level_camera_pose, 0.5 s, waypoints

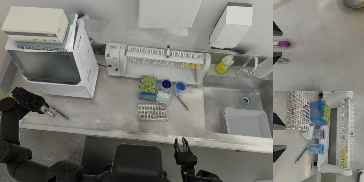R 247 1044 173, -7 27 96, 100 0 7, 29. L -557 1116 373, 5 100 -2, 50 -1 87, 30. Camera 1159, 1 91 41, 100 -1 0
R562761293493527596600500507029 L361779343505600498550499587030

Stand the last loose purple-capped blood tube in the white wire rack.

R562761293493527596600501507030 L362786343505600498549499587030
